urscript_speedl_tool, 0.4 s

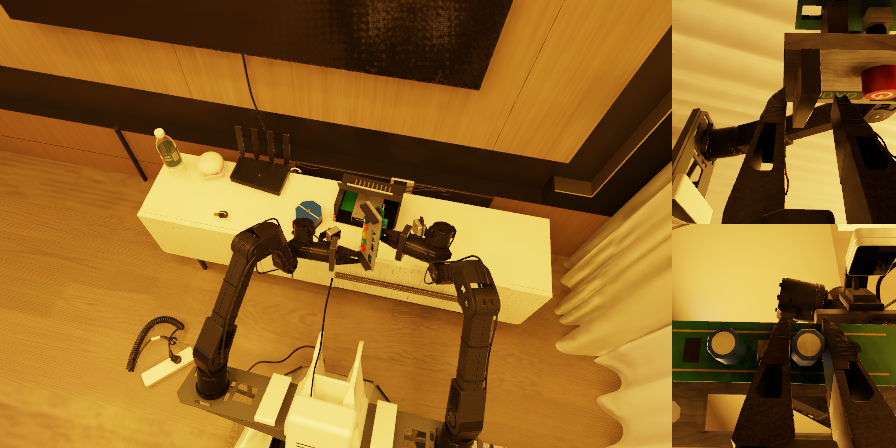R 138 1117 621, -88 9 46, -4 96 -28, 15. L 71 1174 570, 98 -2 -19, 3 -96 27, 22. Camera 1320, 1 86 51, 100 -1 0

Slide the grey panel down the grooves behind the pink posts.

speedl(in_tool([0.000, -0.001, 0.000, 0.00, 0.00, 0.00]), a=5) # right
rq_move(255) # right
speedl(in_tool([0.000, 0.000, 0.009, -0.01, 0.00, -0.01]), a=5) # left
rq_move(255) # left
